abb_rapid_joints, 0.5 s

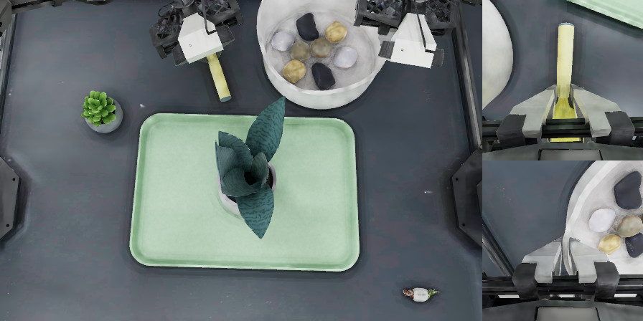R joints -55 5 26 -1 58 -132, 270 -263 72, -1 -1 -100, 16 99 -1, 5. L joints 40 31 -5 -18 62 119, 270 48 42, -19 -25 -95, -35 92 -17, 17. Camera -152 1 791, 28 -1 -96, -1 -100 1
T_ROB_R: MoveAbsJ [-54.9,5.3,26.1,-0.9,57.6,-132.4], vmax, fine, tool0;
T_ROB_R: g_MoveTo 5.3;
T_ROB_L: MoveAbsJ [39.7,30.8,-5.2,-18.4,61.7,119.4], vmax, fine, tool0;
T_ROB_L: g_MoveTo 17.1;

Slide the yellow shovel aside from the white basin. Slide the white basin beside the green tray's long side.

T_ROB_R: MoveAbsJ [-45.4,14.6,12.1,-1.1,61.6,-123.9], vmax, fine, tool0;
T_ROB_R: g_MoveTo 0.0;
T_ROB_L: MoveAbsJ [47.7,20.2,11.9,-20.2,57.0,129.5], vmax, fine, tool0;
T_ROB_L: g_MoveTo 2.2;
